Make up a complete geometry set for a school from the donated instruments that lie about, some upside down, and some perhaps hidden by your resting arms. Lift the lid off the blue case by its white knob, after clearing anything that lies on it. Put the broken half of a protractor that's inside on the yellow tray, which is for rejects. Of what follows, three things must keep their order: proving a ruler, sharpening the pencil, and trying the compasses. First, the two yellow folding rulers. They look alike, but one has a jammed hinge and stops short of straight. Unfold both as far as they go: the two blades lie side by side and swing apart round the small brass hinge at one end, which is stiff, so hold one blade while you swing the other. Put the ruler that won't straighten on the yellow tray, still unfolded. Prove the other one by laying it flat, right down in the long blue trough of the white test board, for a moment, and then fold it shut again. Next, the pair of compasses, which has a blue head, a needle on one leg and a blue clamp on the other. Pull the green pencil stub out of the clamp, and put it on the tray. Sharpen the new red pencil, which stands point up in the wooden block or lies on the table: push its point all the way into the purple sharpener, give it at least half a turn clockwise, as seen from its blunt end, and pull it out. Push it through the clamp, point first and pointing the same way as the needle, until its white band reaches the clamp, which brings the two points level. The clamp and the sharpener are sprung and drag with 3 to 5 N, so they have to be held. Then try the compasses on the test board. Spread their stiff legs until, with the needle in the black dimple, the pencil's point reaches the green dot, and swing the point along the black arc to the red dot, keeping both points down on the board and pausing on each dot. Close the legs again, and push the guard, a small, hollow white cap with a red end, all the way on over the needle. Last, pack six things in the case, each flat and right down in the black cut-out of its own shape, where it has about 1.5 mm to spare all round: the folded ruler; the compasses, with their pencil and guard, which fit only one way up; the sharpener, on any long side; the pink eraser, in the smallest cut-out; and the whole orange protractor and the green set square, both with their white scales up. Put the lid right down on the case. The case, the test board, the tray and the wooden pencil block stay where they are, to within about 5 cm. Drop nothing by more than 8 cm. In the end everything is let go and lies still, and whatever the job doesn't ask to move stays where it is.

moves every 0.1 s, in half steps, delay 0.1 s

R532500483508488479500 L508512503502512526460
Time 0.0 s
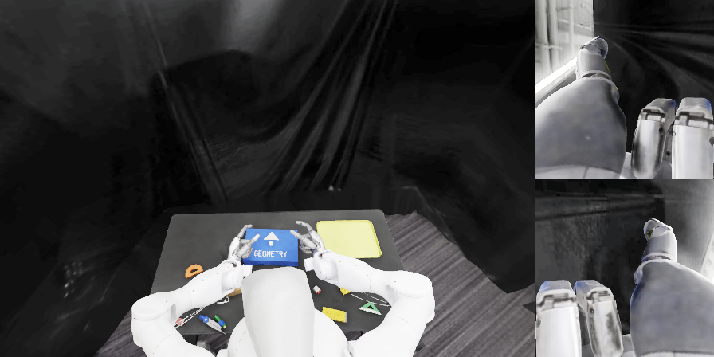C548 R522760405410489541473439425096e608714320 L480759402585482549468557575096e403722309

R563502466516474457500 L518524506503524553460
R579502465518472451500 L517524510505528559471
R577500465520472452500 L519524510505528559486e506458527
R577500465520472454500 L519524508505528559500e511458529
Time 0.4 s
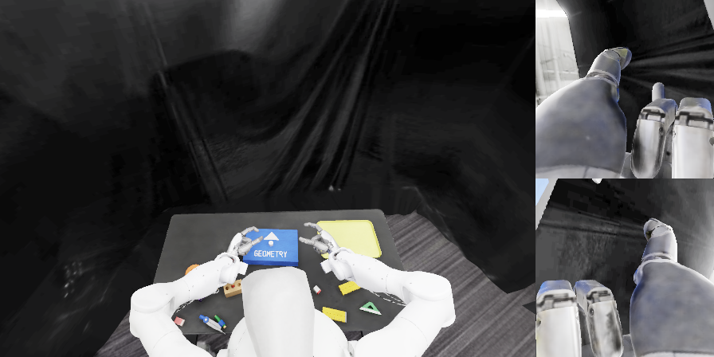C548 R533760399404510526473454416096e615706316 L483764403593510536464545582046e403715313

R576500463518472453500 L517526508505528559500
R576500463518474451500 L519524510505528559500
R575500465518474451500 L521524508505528559500
R576500463518472453500 L521524508505528559500
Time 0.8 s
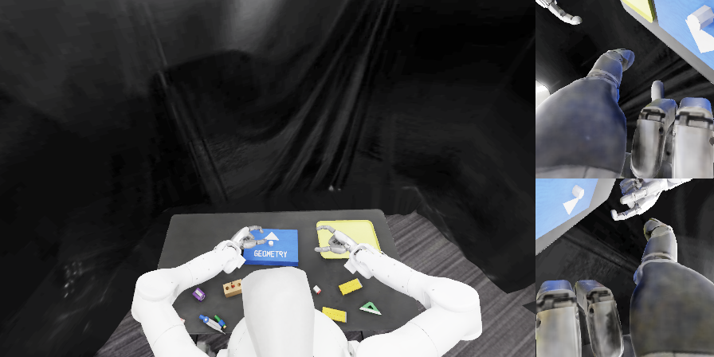C548 R551760390412546507482480404096e623695305 L488771405582555515468523592039e409703322

R576500463518472453500 L521524508505528559500
R576500463518472451500 L522524506505528559500
R575500465518474453500 L522524506505530559500
R575500465520474454500 L521524508505530559500
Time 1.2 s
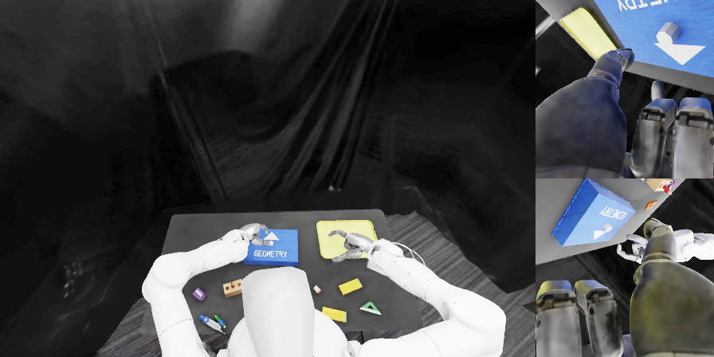C548 R567761381434575498500498400096e628691294 L492777406551586502481508598039e421693330

R574498462520472454500 L521526508505528559500
R574498462518472453500 L524526506505528559500
R574500462518472453500 L524526506505528559500
R542500480510486475500 L514514503503516532500
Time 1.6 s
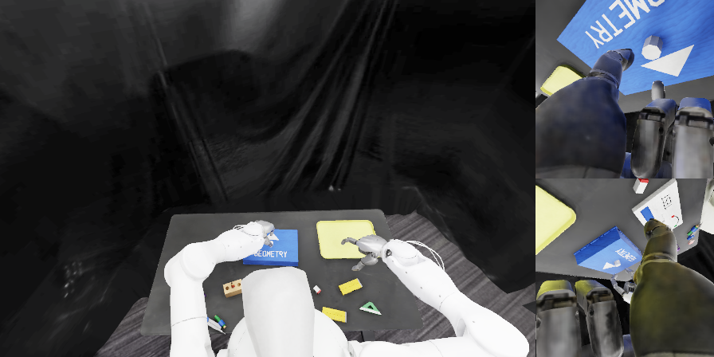C548 R583761373466594500523508403096e631690283 L496783408508600499501501600039e438688336

R510498495 L506502501501504506500
hold
hold
hold
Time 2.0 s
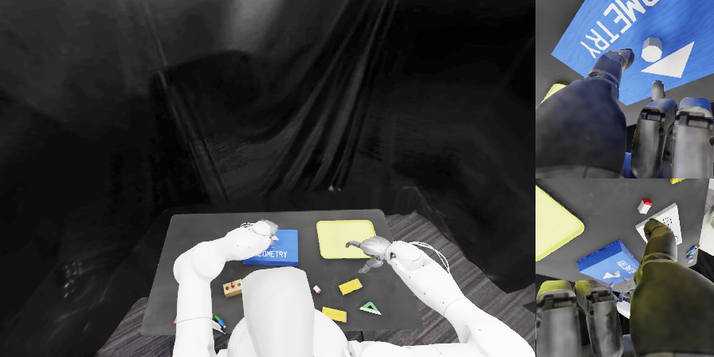C548 R586761371472596501527509404096e631691279 L498784408500600500505500600039e444688337

hold
L496514502
L494528503
L498534500
L502532498
L502526498
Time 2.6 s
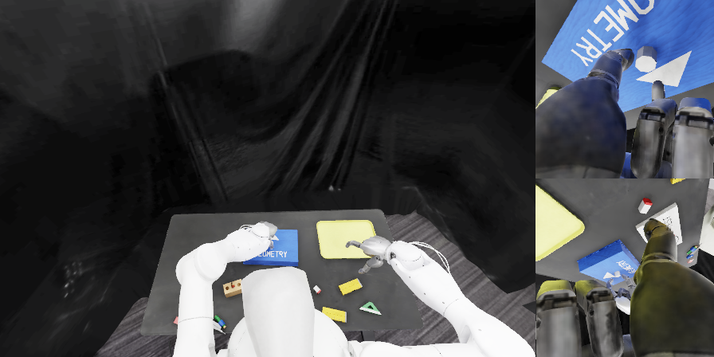C548 R586761371472596501527509404096e631691279 L497789409500600500505500600039e445691337

L500518498e492524499
L500510498e488520499
L498508500
hold
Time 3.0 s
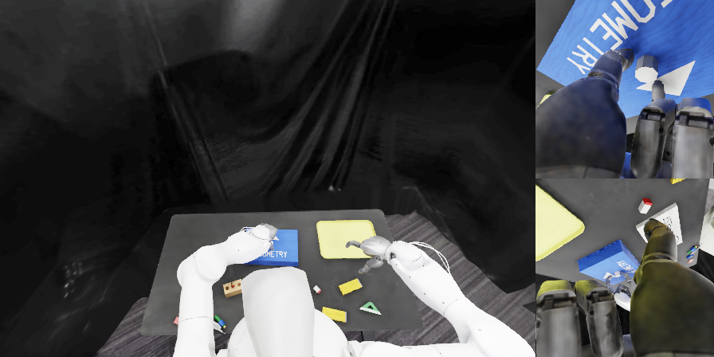C548 R586760371472596501527509404096e631691279 L497793408500600500505500600039e444695337

hold
hold
hold
L500500498500502500461
L500500498500502500461
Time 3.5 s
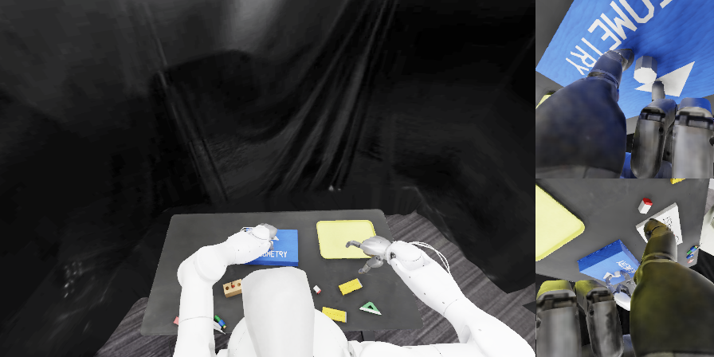C548 R586760371472596501527509404096e631691279 L497793408500600500506500600029e444695337

L500500500500500500484
L500500500500500500484
L500500500500500500484
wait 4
L500482500
L500462500
L482448504500498500490
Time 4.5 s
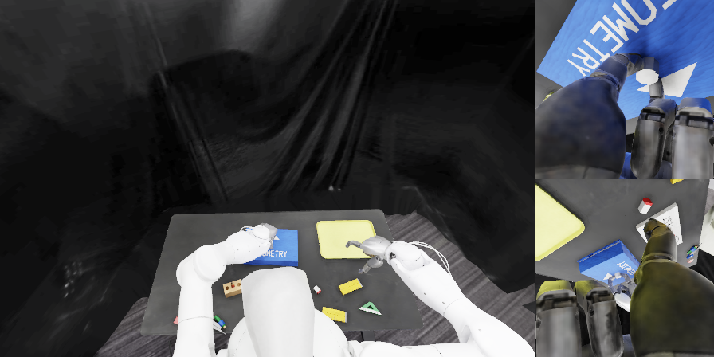C548 R586760371472596501527509404096e631691279 L497792408500600500506500600019e444695337

L463442507500496500490
L420466515500492500490
L388494518500490500490
L376504517500488500490
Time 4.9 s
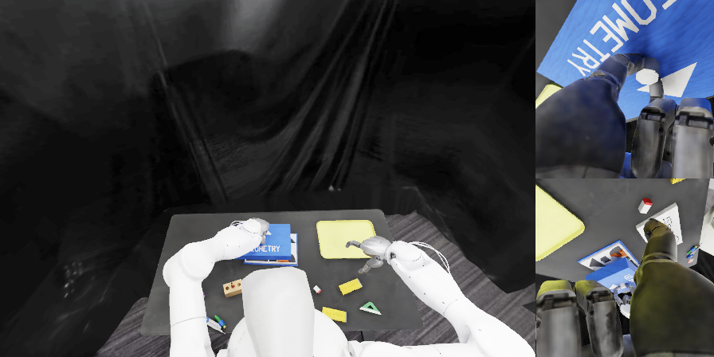C548 R586760371472596501527509404096e631691279 L485782410500600499502501600019e435687335

L378502519500488498490
L378502519502488500490
L378502517502490500490
L378502517500490500490
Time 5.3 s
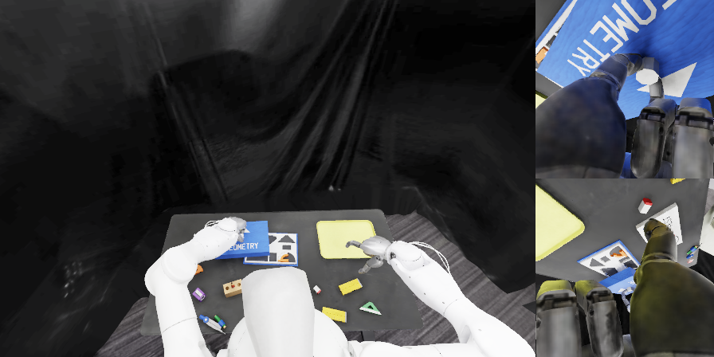C548 R586760371472596501527509404096e631691279 L458783414500600500494500600019e423687331

L378504517500488500490
L380504515500488500490
L378504515500490500490
L390508514500490500490
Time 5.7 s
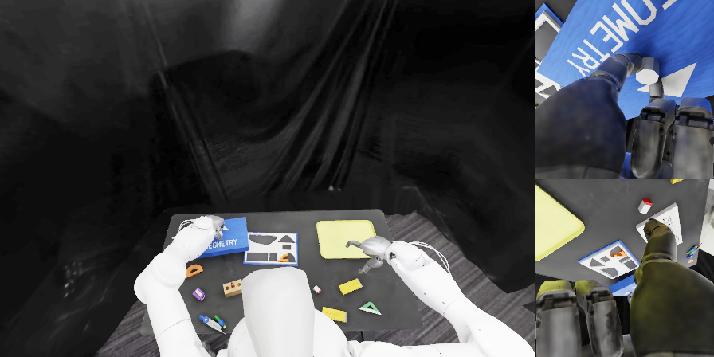C548 R586760371472596501527509404096e631691279 L431784418500600500485500599019e417690328

L403514511500490500490
L445534505
L484552501
L500534500
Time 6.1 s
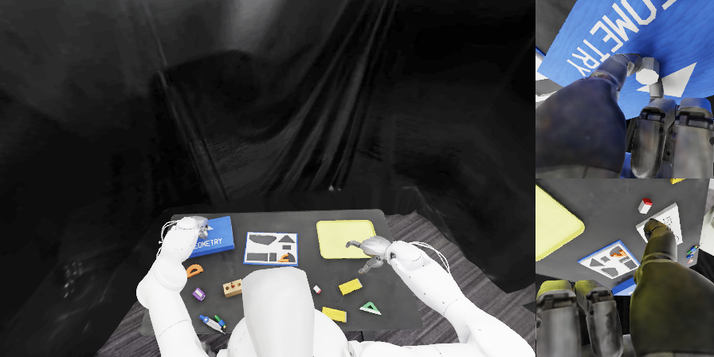C548 R586760371472596501527509404096e631691279 L415787420500600500480500598019e415697327

L500508500
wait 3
L502502500
L502506500
L500508500
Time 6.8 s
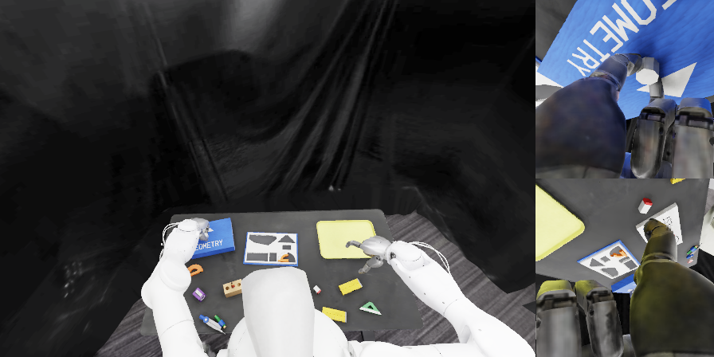C548 R586760371472596501527509404096e631691279 L415792420500600500480500598020e417701328

L500506500
L500506500
L500508500
L502508498
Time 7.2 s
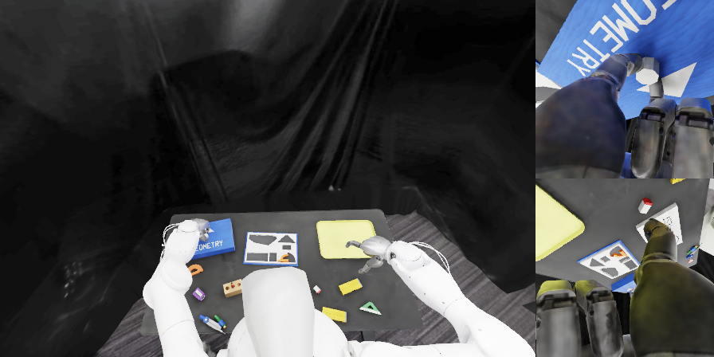C548 R586760371472596501527509404096e631691279 L415793420500600500480500598020e418703328

L502504500
hold
hold
hold
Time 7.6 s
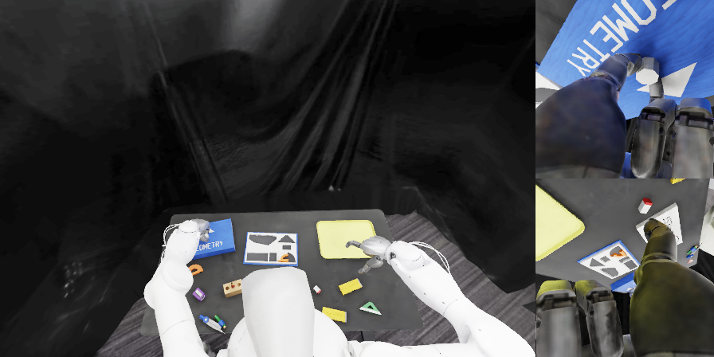C548 R586760371472596501527509404096e631691279 L415794420500600500480500598020e418703328

hold
L500500498498500500514
L500500498500500500513
L500500500500500500509
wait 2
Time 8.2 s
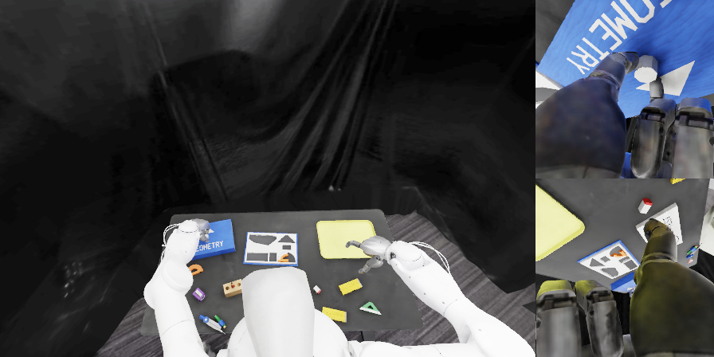C548 R586760371472596501527509404096e631691279 L415794420500600500480500598026e418703328

hold
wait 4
R457520510509480493462 L498486500
R414538520517462486462 L500470500
R398544521518458484488 L498476502
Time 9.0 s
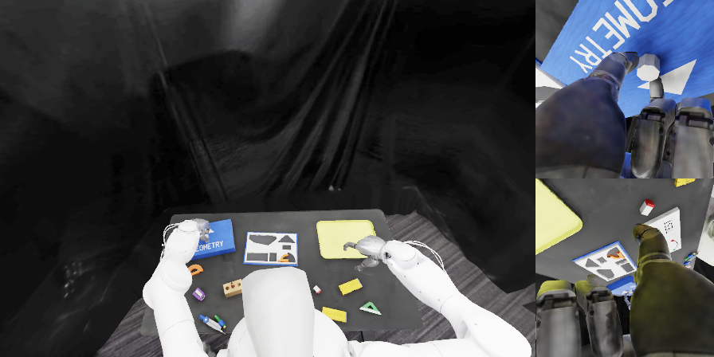C548 R580763373476597504537513408063e630690285 L415792420500600500480500598026e418702328

R400544521518458484500 L498488500
R400542521518456484500 L500492498
R400544521518456484500 L498492502
R400544521517458486500 L498492502
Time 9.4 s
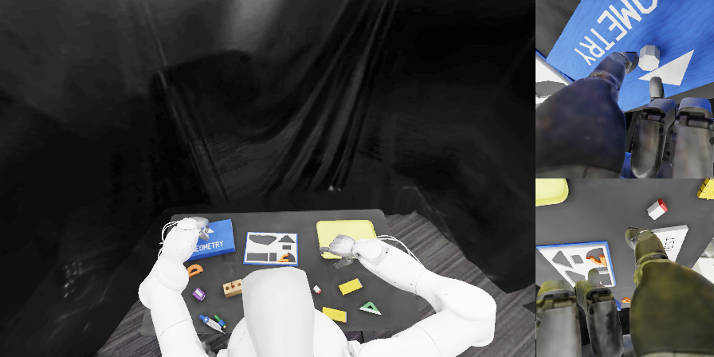C548 R558772378486598511566518427055e624690304 L415789420500600500480500598026e416699328

R400544519517458486500 L500492500
R400544519518458484500 L500490500
R400544519518458484500 L500488500
R400542519518456484500 L498490500
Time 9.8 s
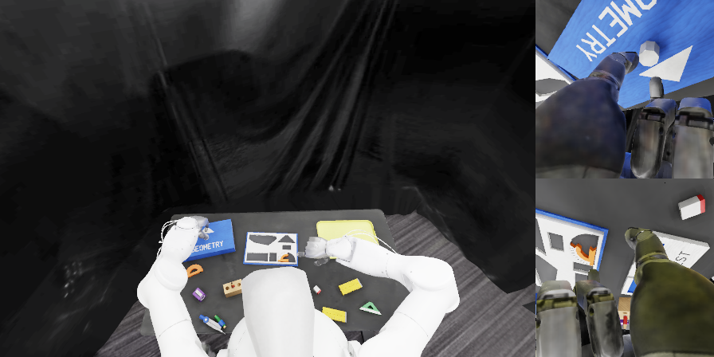C548 R537782383493597522588516455055e610692323 L415787420500600500480500598026e416697327

R400544519518456484500 L498492500
R398544519518456484500 L500494500
R400544519518458484500e381506555
R441524507509476493500e425496531
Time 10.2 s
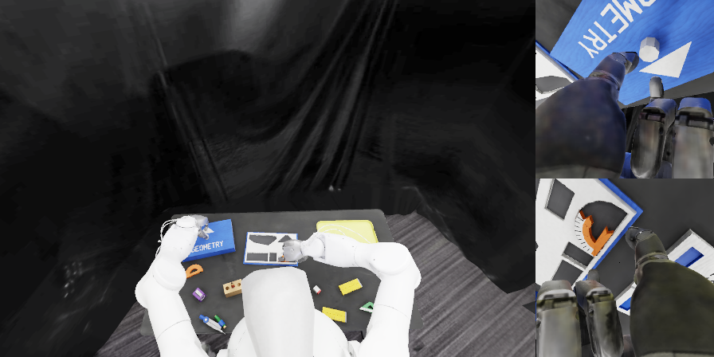C548 R516791388496594534599508487055e591696337 L415785420500600500480500598026e415696327

R482502500502494500500
hold
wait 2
R500508502
R500514504500500498500
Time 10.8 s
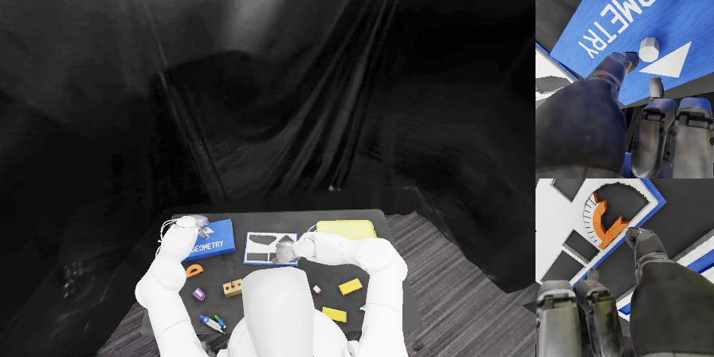C548 R511793388496593536600507494055e582695340 L415785420500600500480500598026e415696327

R500516504e475494508
R500514504e471488509
R497510506500498498500
R500510504
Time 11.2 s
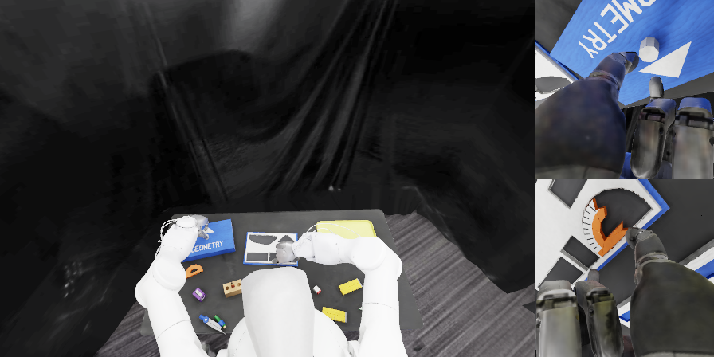C548 R511796390497593536600506494055e579695341 L415785420500600500480500598026e415696327

R500510500
R500506500
R500506500e479488506
R500508500e475488506
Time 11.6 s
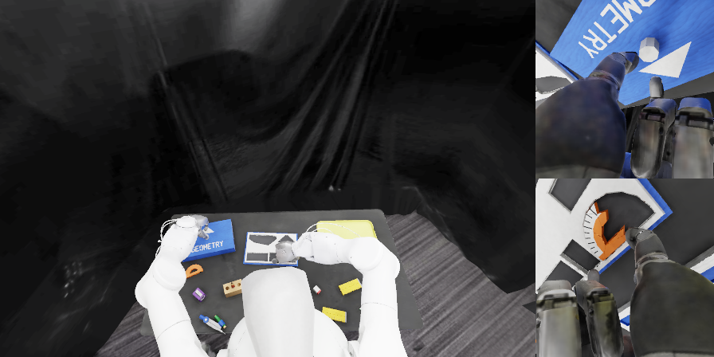C548 R511798390497593536600505494055e577696342 L415785420500600500480500598026e415696327

R498506504
R498506502
R498506500
R500508502
